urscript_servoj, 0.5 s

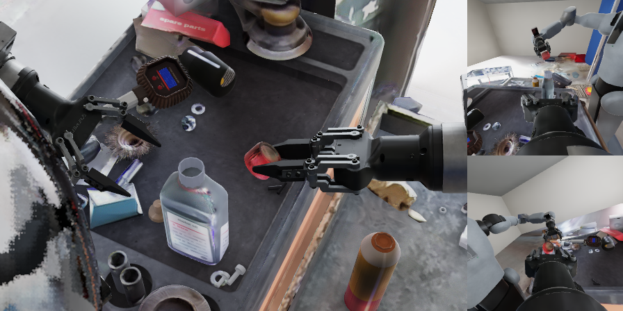R joints -142 -70 82 78 106 3 -70, 394 126 228, -48 85 -23, 85 39 -35, 37. L joints 139 -19 -89 -107 -56 -1 68, 338 279 141, 27 -87 -42, -96 -30 -1, 86. Camera 31 -119 790, 48 39 -79, 63 -78 0
servoj([-2.4772, -1.2148, 1.4367, 1.3562, 1.8464, 0.0579, -1.2141]) # right
rq_move(162) # right
servoj([2.4322, -0.3299, -1.5566, -1.8606, -0.9760, -0.0254, 1.1803]) # left
rq_move(41) # left

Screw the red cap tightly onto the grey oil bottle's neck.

servoj([-2.4006, -1.2495, 1.4415, 1.3732, 1.7510, 0.0407, -1.1698]) # right
rq_move(255) # right
servoj([2.4443, -0.2169, -1.4495, -1.9153, -0.9892, -0.0526, 1.0047]) # left
rq_move(40) # left
